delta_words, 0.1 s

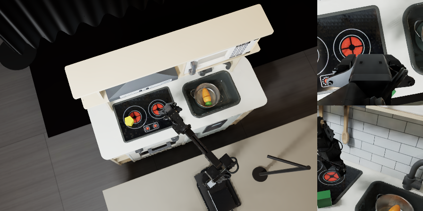R 44 1291 328, -5 93 36, 99 0 15, 48. Camera 1425, 0 97 26, 100 0 0

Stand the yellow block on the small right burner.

R left 37 up 6 near 19 tipaway 2 ccw 1 open 1
